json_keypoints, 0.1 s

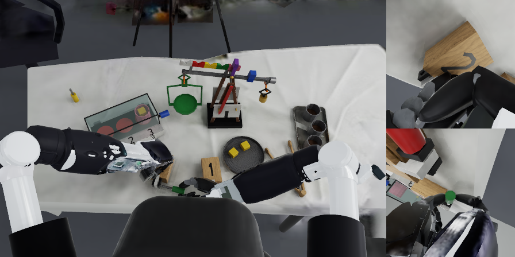R 283 41 22, 46 67 -59, -86 17 -48, 14, tips 20 5 147, 12 46 144, 0 30 93, -13 21 91, -33 33 93. L 334 93 42, -12 -23 -97, 65 -75 10, 0, tips 17 25 143, 28 51 134, 28 31 78, 40 30 74, 52 32 72. Camera 2 2 895, 48 1 -88, 1 -100 0
{"right": {"points": [228.4, -38.9, 92.7, 298.0, 38.1, 30.1, 268.9, 44.0, 14.0], "thumb": [20.1, 4.8, 147.2], "index": [12.3, 45.6, 144.1], "middle": [-0.2, 29.9, 92.9], "ring": [-13.2, 20.6, 91.1], "little": [-33.4, 32.8, 92.6]}, "left": {"points": [348.1, 121.1, 157.4, 340.4, 85.6, 42.6, 327.4, 100.7, 40.5], "thumb": [16.8, 24.9, 143.4], "index": [28.0, 50.6, 133.8], "middle": [28.1, 31.4, 78.4], "ring": [39.7, 30.2, 74.2], "little": [51.6, 31.5, 72.3]}}

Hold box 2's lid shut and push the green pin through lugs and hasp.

{"right": {"points": [232.5, -37.6, 93.6, 294.1, 41.6, 27.0, 276.8, 44.5, 17.4], "thumb": [20.1, 4.5, 147.3], "index": [12.3, 45.7, 144.1]}, "left": {"points": [346.7, 121.5, 154.3, 338.4, 86.7, 39.3, 325.4, 101.8, 37.4], "thumb": [16.7, 24.5, 143.6], "index": [28.0, 50.4, 133.7], "middle": [28.1, 31.4, 78.3]}}
